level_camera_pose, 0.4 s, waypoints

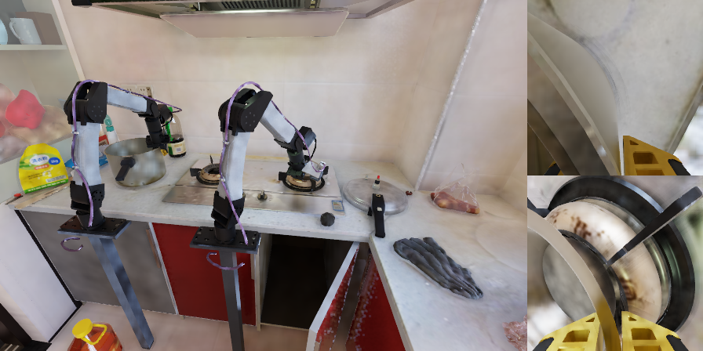R 157 477 874, 26 84 48, -42 55 -73, 8. L -483 437 1026, -8 96 28, 97 1 25, 5. Camera 542, 0 48 88, 100 0 0
R539619469526584548458555427008 L379609506492596528597501525005

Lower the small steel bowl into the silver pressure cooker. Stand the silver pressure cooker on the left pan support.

R539611468526584547458554427000 L377604507487594533596504527000
